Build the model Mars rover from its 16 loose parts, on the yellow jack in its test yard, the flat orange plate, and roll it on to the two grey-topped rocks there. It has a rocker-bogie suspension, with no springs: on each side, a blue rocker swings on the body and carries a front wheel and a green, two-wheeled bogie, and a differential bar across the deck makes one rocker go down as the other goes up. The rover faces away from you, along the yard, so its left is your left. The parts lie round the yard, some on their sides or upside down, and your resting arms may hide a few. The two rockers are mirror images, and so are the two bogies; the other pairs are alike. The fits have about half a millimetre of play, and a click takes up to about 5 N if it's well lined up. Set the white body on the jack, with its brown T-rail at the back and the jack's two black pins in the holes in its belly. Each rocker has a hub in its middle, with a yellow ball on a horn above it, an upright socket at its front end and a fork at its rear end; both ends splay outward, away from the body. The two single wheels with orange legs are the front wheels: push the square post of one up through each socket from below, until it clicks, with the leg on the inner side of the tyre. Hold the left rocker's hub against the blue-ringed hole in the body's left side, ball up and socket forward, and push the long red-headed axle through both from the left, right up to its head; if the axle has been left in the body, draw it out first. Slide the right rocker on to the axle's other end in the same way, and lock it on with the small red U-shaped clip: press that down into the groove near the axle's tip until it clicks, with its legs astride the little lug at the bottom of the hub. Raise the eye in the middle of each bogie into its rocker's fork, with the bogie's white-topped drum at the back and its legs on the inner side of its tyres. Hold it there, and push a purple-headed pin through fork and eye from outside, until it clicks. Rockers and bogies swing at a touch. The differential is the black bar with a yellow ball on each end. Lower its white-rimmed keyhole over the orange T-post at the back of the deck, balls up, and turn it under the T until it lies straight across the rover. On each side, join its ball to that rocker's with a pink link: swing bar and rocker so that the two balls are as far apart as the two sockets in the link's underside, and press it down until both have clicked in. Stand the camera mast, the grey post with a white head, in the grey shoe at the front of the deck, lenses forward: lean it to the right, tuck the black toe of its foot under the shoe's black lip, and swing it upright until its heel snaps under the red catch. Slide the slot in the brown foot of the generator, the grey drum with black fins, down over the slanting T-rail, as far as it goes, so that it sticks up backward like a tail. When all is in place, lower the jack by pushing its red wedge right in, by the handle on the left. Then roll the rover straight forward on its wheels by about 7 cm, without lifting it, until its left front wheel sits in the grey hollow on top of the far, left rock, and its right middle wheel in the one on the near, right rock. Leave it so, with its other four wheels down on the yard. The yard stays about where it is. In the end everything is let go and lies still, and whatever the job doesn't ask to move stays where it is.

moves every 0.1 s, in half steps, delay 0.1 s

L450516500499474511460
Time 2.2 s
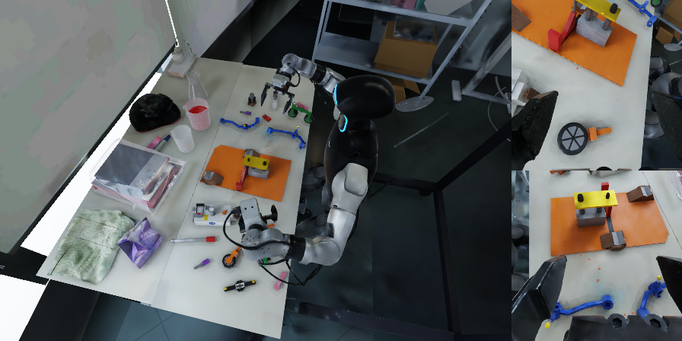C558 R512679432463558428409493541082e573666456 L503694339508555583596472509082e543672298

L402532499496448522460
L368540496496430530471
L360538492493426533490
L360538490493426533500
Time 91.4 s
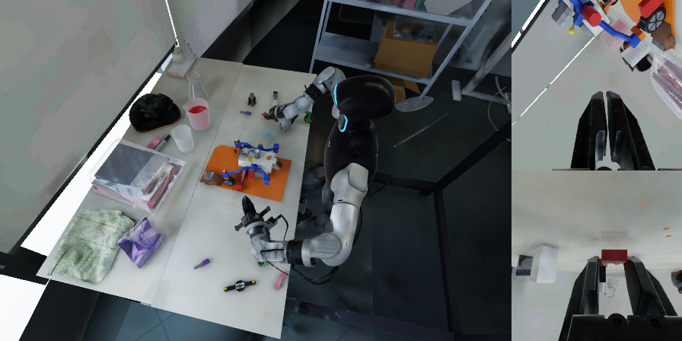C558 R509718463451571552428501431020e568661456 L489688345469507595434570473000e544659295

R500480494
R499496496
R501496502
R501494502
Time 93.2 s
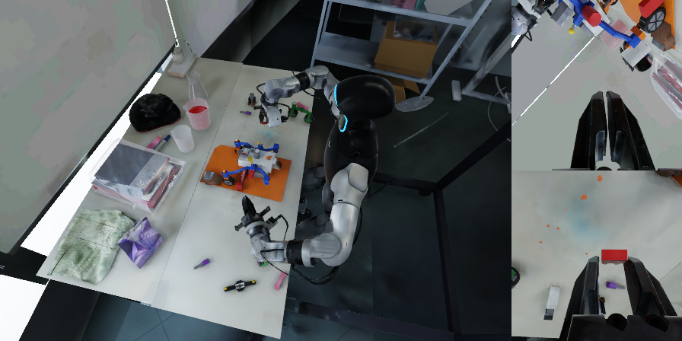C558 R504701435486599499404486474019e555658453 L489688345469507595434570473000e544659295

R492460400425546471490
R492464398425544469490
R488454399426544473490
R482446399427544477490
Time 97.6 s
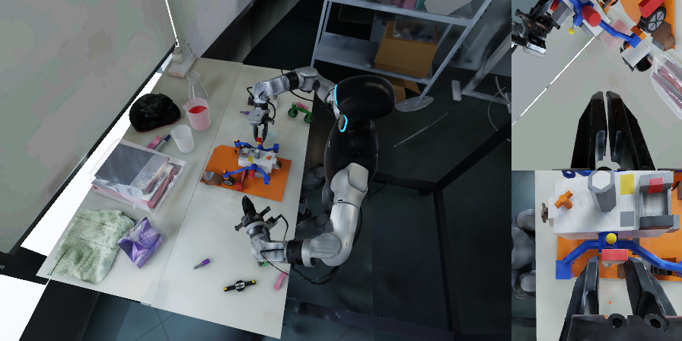C558 R500692404497579439404515524019e544655448 L489688345469507595434570473000e544659295

R505512496
R503512497
R501510498
R503508495
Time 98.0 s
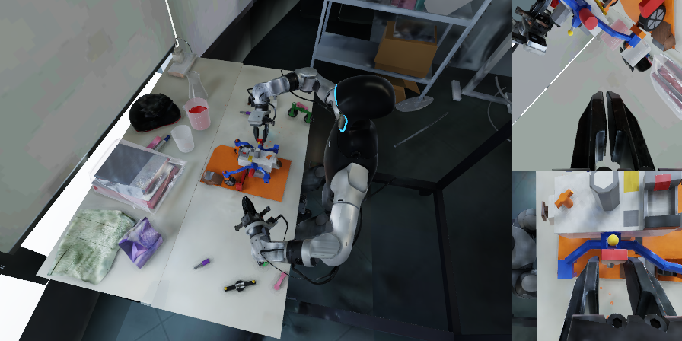C558 R501694404498579439404516524019e545655448 L489688345469507595434570473000e544659295

R503512495
R503514495
R505516495e500498500
R500500500500500500490
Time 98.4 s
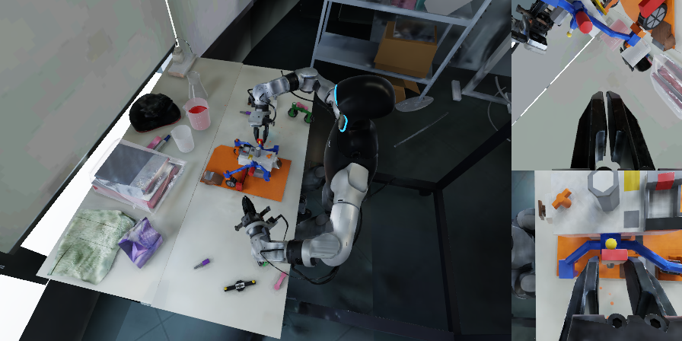C558 R501694404497579439404516524019e545655448 L489688345469507595434570473000e544659295

hold
hold
hold
hold
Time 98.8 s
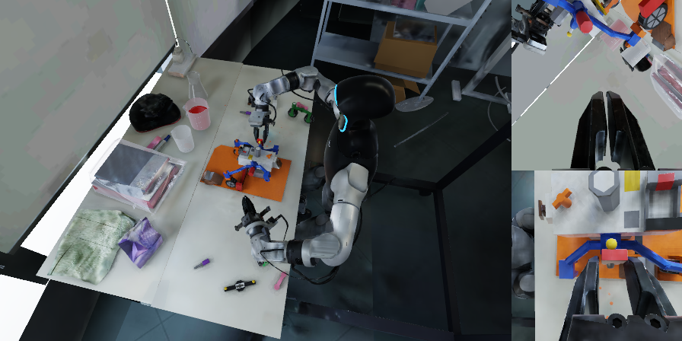C558 R501694404497579439404515524019e545654448 L489688345469507595434570473000e544659295

R500506500
R502510499
R502512499
R504514499
R502518499
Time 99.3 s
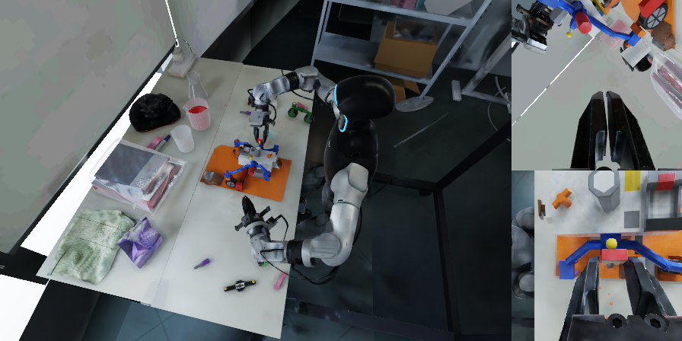C558 R501694404497579439404515524019e545654448 L489688345469507595434570473000e544659295

R502520499
R500500500500500500490
hold
hold
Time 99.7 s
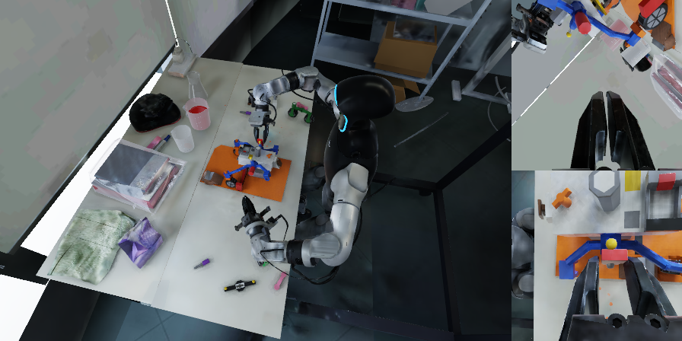C558 R501695404497578438404515523019e546655448 L489688345469507595434570473000e544659295

hold
R502504501498500501490
R504508501
R504510501
R504512499
R504516499
R504520499
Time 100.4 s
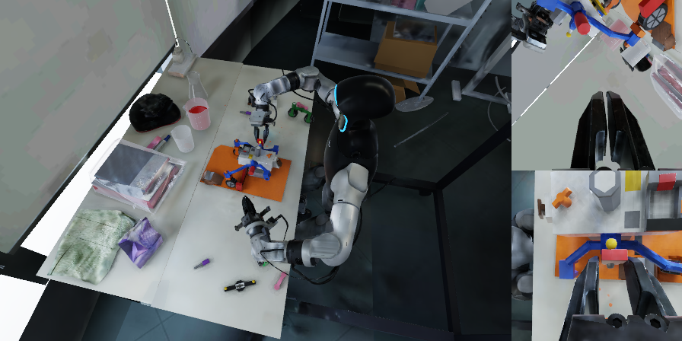C558 R501695404496578437404514523019e546655449 L489688345469507595434570473000e544659295

R504522499
R500500500500500500490
hold
hold
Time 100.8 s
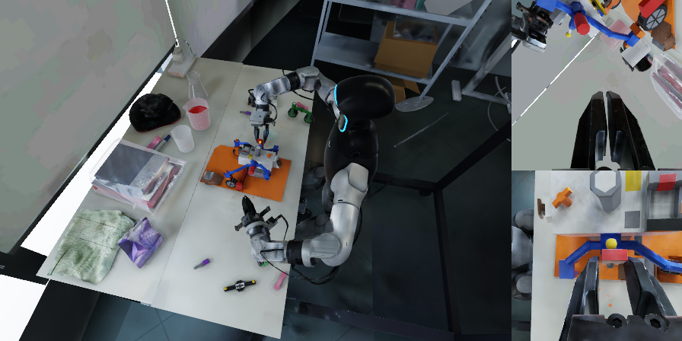C558 R501695405496577437404514523019e546655449 L489688345469507595434570473000e544659295

hold
hold
R502502499
R502502501498500501490
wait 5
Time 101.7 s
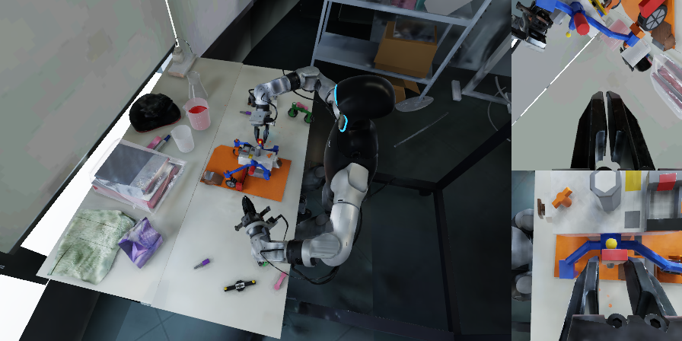C558 R501695405496577436404514523019e547655449 L489688345469507595434570473000e544659295

hold
hold
hold
R502502499
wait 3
R502506499
R502506499
R502506499
R502506499
R502506499
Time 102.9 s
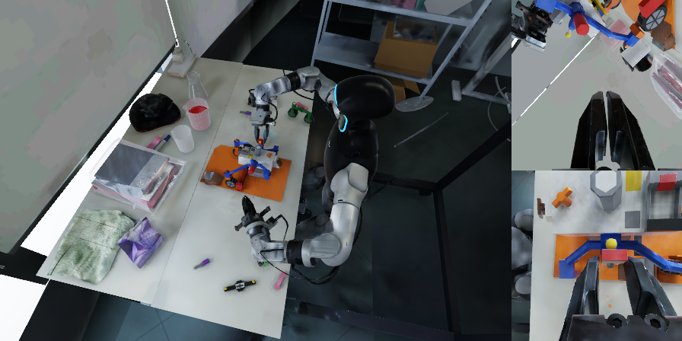C558 R501695405495577436404513523019e547655449 L489688345469507595434570473000e544659295

R502506499
R500500500
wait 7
R499502502496500501490
R499502502494502502490
hold
hold
hold
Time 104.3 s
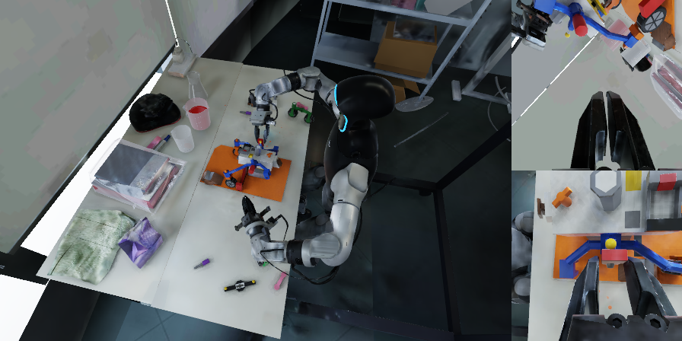C558 R502695405495575434404513523019e548656450 L489688345469507595434570473000e544659295

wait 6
R500504500
R500504500
R500504500
R500504500
R502504499
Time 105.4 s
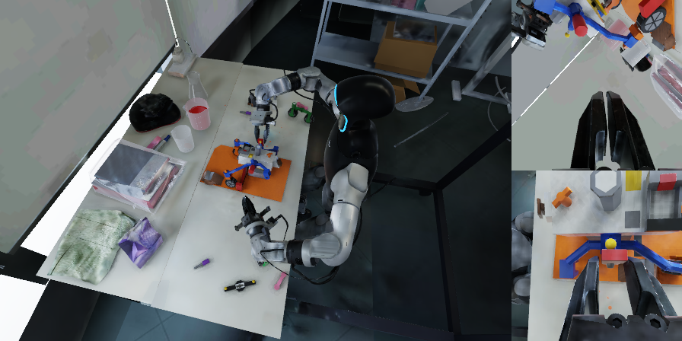C558 R502695405495575434404513523019e548656450 L489688345469507595434570473000e544659295

R502504499
R500500500
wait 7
R500500500498500501490
R501500502496500499490
hold
hold
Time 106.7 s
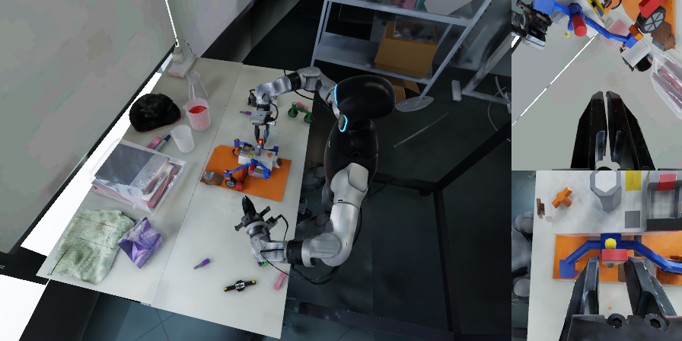C558 R502695405494574433404513523019e548656450 L489688345469507595434570473000e544659295

hold
hold
hold
R500502500
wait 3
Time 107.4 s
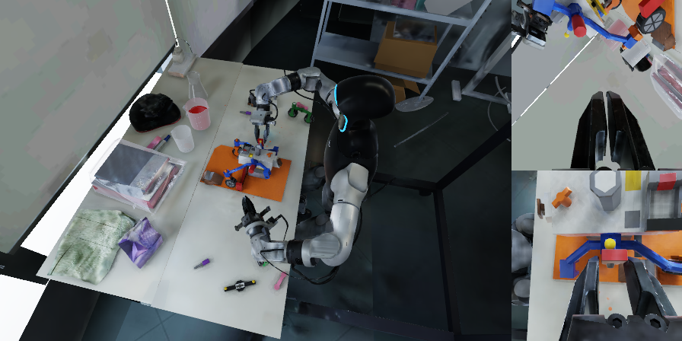C558 R502695405494574433404513523019e548657450 L489688345469507595434570473000e544659295

R502504499
R501506498
R502506499
R502506499
R502506499
R502506499
R500500500
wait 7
R502502499499500502490
R502502501497500505490
hold
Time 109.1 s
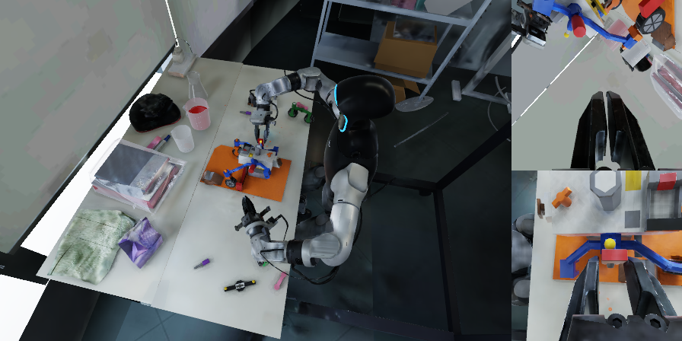C558 R502696405494573432404513523019e549657450 L489688345469507595434570473000e544659295

hold
hold
hold
hold
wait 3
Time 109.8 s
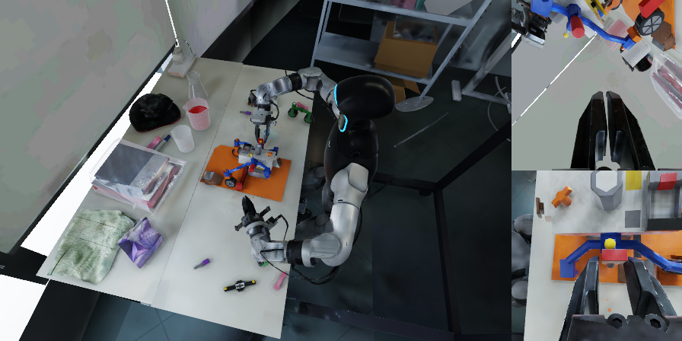C558 R502696405493573432403512523019e550657451 L489688345469507595434570473000e544659295

hold
R500506500
R500508500
R502508499
R502508499
R502508499
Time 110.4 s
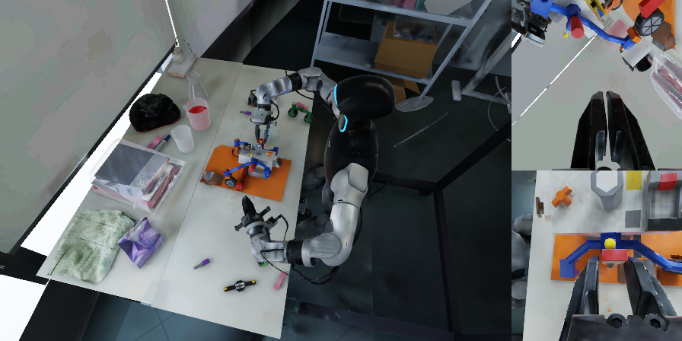C558 R502696405492572431403511523019e550657451 L489688345469507595434570473000e544659295

R501508498
R500500500500500500490
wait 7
R500502500498500501490
R501502502494500500490
hold
hold
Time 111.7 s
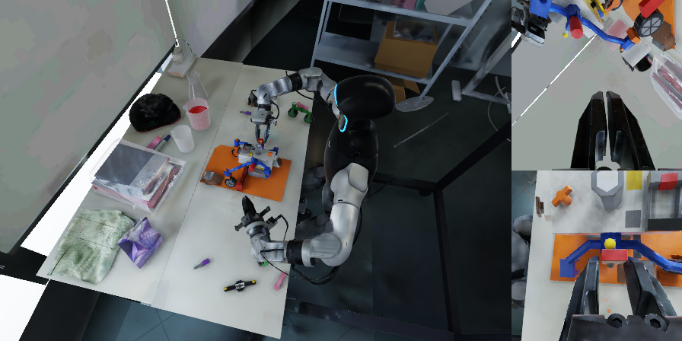C558 R502696406492571430403511522019e550658451 L489688345469507595434570473000e544659295

hold
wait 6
R499508498
R499508498
R501508498
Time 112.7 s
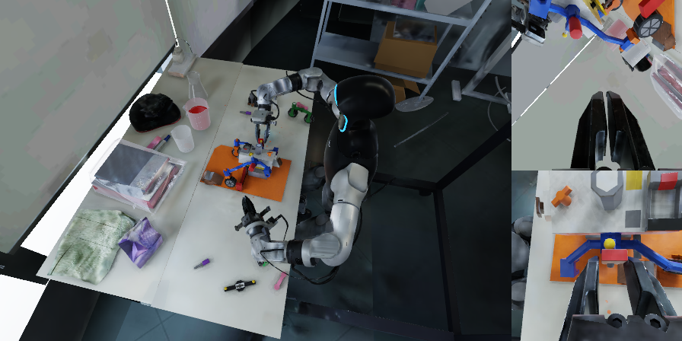C558 R502696406492570429403511522019e550658451 L489688345469507595434570473000e544659295

R502508499
R502508499
R502508499
R500500500500500500490
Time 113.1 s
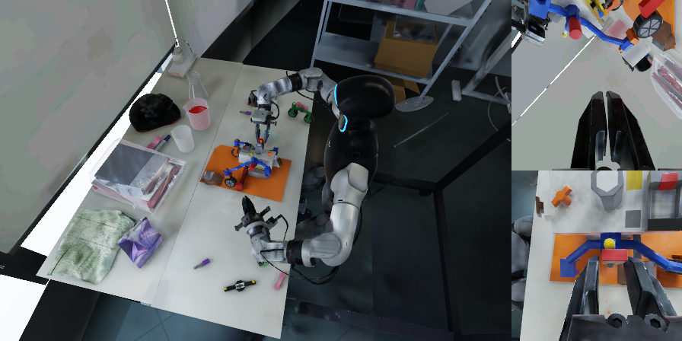C558 R502696406492570429403511522019e551658451 L489688345469507595434570473000e544659295

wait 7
R501502502498500501490
R501502502496500501490
hold
hold
hold
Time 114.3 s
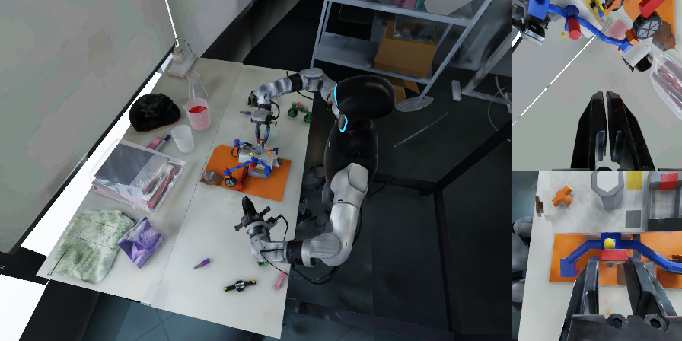C558 R502696406491569428403511522019e551658451 L489688345469507595434570473000e544659295

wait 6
R500508500
R500510500
R500508500
R500508500
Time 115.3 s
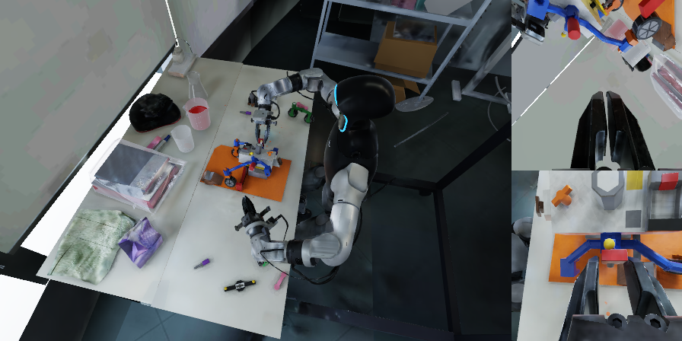C558 R502697406491569428403510522020e551659451 L489688345469507595434570473000e544659295

R500508500
R500510500
R500500500500500500490
hold
hold
